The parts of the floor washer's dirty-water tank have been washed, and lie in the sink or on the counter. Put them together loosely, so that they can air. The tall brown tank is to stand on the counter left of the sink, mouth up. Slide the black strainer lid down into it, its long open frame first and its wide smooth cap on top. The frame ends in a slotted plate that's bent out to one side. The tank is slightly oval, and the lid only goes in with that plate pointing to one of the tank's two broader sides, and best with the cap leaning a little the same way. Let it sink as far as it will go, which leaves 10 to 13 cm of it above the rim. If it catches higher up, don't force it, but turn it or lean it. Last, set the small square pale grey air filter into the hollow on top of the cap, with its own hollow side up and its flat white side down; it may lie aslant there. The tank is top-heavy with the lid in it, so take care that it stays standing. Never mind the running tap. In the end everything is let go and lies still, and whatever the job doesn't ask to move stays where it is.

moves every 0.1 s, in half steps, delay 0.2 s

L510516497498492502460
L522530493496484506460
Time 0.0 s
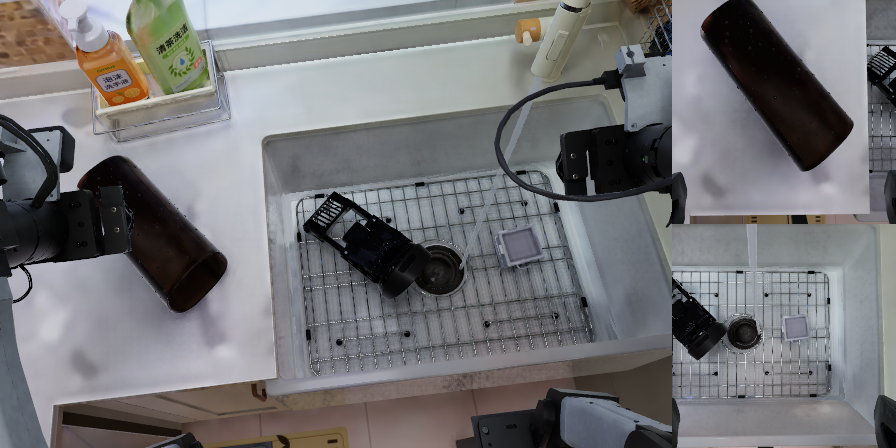C567 R569643324495589545599499513098 L425644306494590544599499514098

L539544491493474508464
L543544487497464510481
L549558487499454512491
L553570489501448514500
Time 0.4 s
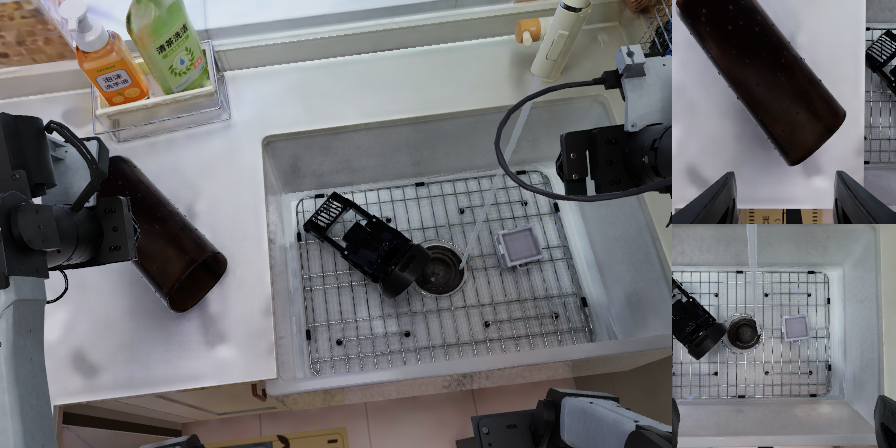C567 R569643324495589545599499513098 L433653306492593537599502517041

L559590494503442520500
L558602500506438526500
L554604506520436531500
L549604511532434534500
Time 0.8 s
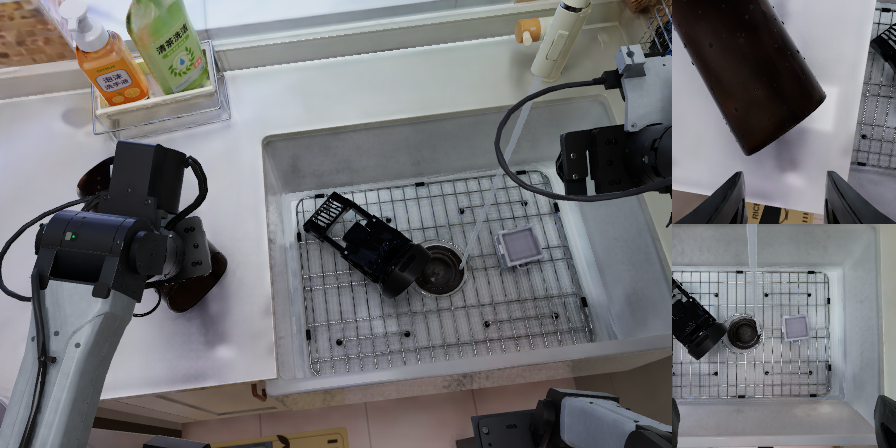C567 R569643324495589545599499513098 L448670304479593529594512531040

L533592518546440537500
L520582527556444538500
L495572538558454536500
L479566545558464534500
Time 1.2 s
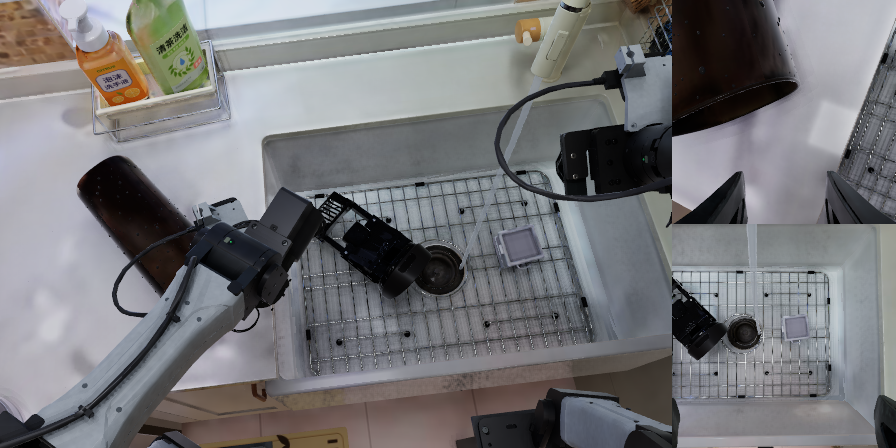C567 R569643324495589545599499513098 L458691305456584532582523553040

L457542549544474527500
L447524549531484522500
L453506539519492515500
L456504527509496513500
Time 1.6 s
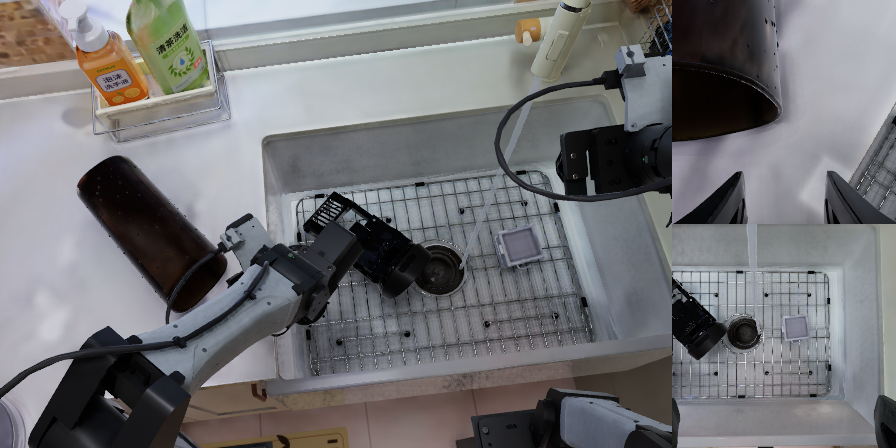C567 R569643324495589545599499513098 L457702311443571541572518567040

L471500514503500512500
L480498507499500510500
L486496505501500510500
L488494505501500508500
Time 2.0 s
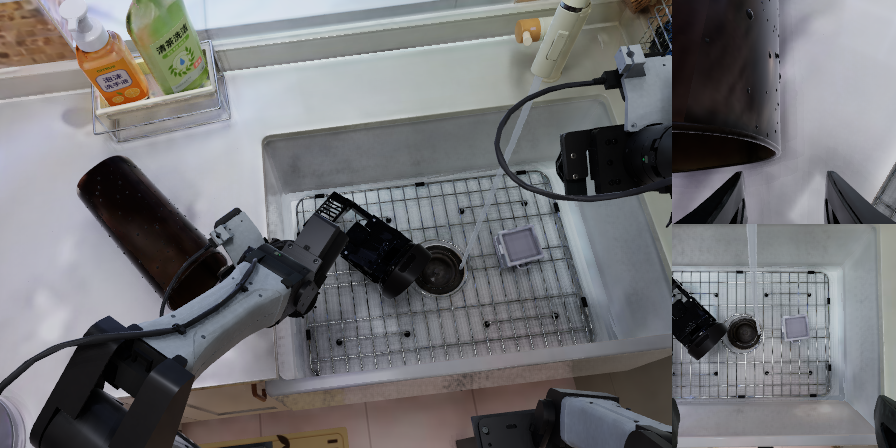C567 R569643324495589545599499513098 L453704315441568543570516570040

L488494505501500508500
L488494505501498508500
L488494505503498508500
L488494505503498508500
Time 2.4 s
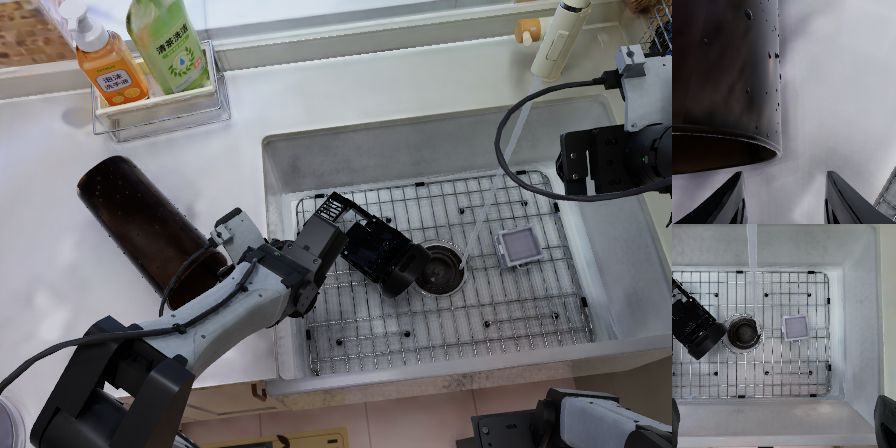C567 R569643324495589545599499513098 L453704315441568543570516570040

L488494505504498506500
L488494505504498506500
L488494505504498506500
L488494505504498506500
L488494505504498506500
L490494505502498506500
L494496504
L498498504
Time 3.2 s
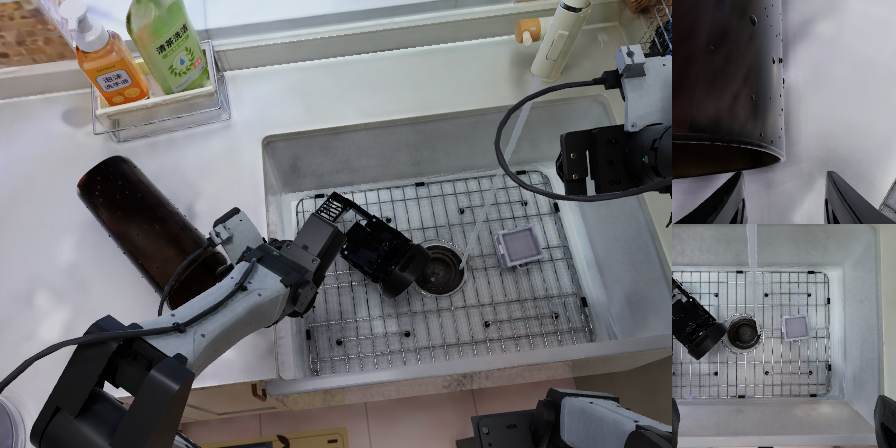C567 R569643324495589545599499513098 L451704316439566543569517570040

hold
L500498502
hold
L500498502
L500498502
hold
L500498502
L500498502
hold
L489506511
L476516522
L470528524500502500500
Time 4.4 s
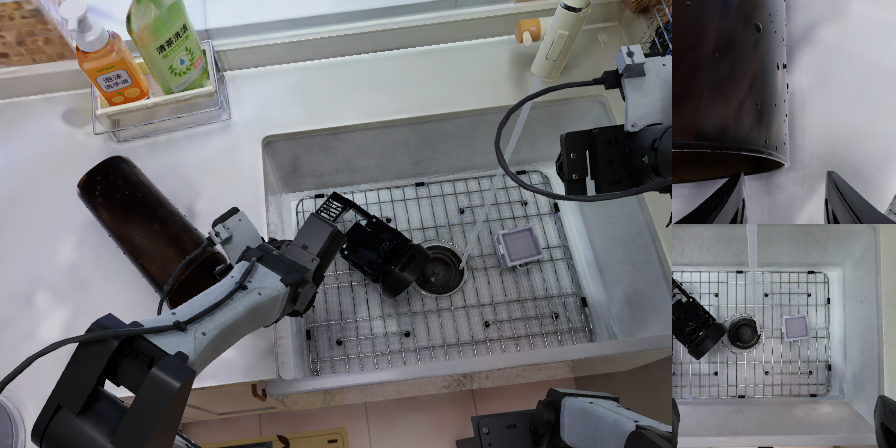C567 R569643324495589545599499513098 L451704316439566544568517571040

L469540516494504500500
L473538510490506501500
L480534507490506499500
L488522501492504499500
